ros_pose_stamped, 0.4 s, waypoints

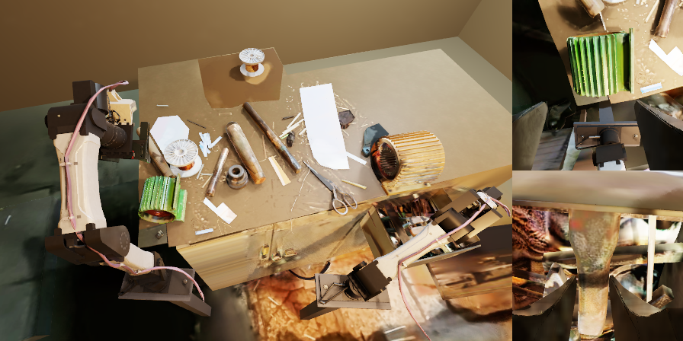R 273 -745 42, 11 -23 -97, -96 -29 -4, 32. L 275 358 455, 45 0 -89, 1 -100 1, 87. Camera -149 -11 1064, 54 2 -84, 4 -100 0
right_pose: {position: {x: 0.2735, y: -0.7451, z: 0.0420}, orientation: {x: 0.795, y: -0.593, z: 0.113, w: 0.059}}
right_gripper: {position: 0.0320}
left_pose: {position: {x: 0.2746, y: 0.3584, z: 0.4550}, orientation: {x: 0.972, y: 0.006, z: 0.233, w: 0.003}}
left_gripper: {position: 0.0870}

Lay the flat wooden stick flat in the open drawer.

right_pose: {position: {x: 0.2691, y: -0.7406, z: 0.0256}, orientation: {x: 0.794, y: -0.597, z: 0.102, w: 0.045}}
right_gripper: {position: 0.0000}
left_pose: {position: {x: 0.2746, y: 0.3584, z: 0.4553}, orientation: {x: 0.972, y: 0.006, z: 0.234, w: 0.003}}
